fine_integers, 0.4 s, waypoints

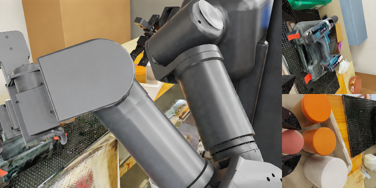R 460 -295 338, 17 67 -72, 97 -24 0, 52. L 266 451 487, 76 -28 -59, -36 -93 -2, 105. Camera -201 722 804, 47 -76 -45, -85 -52 0
46000,-29472,33794,-20100,-15717,-8070,5209,26590,45100,48711,26308,-5123,13395,10520

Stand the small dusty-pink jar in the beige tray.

45968,-29460,33169,-20104,-15700,-8062,1108,26590,45100,48711,26308,-5123,13395,10520
